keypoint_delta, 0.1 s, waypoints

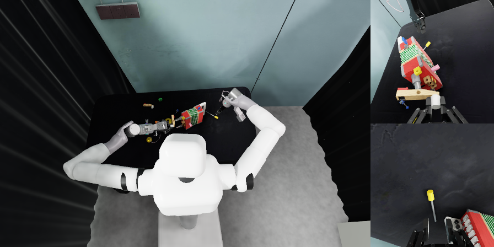R 231 1179 738, -23 96 16, -65 -3 -76, 29. L -89 1110 592, 76 52 38, 17 40 -90, 15. Camera 1278, 0 88 48, 100 0 0

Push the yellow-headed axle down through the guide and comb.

R502545509511503499515507485 L492548490506480515506499489
